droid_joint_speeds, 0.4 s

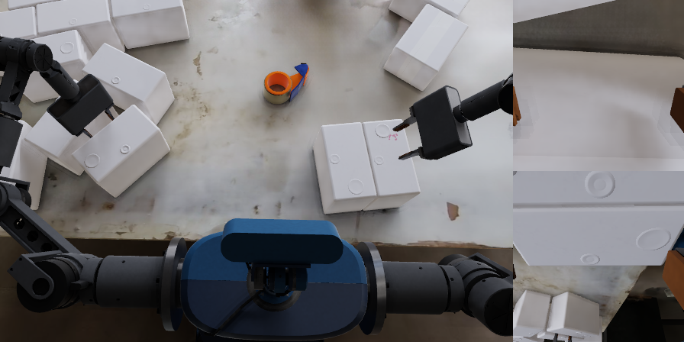R joints 26 29 -94 -51 -95 -53, 341 -318 257, -4 48 -88, -100 -8 0, 68. L joints -11 38 -63 84 -103 118, 421 465 140, -5 -6 -100, 77 -64 0, 68. Camera -36 35 1100, 33 0 -94, 2 -100 1

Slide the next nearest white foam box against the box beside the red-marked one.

[0.02, -0.01, 0.02, 0.01, -0.03, -0.01, 0.00, 0.00, -0.14, -0.13, -0.04, -0.03, -0.01, 0.00]
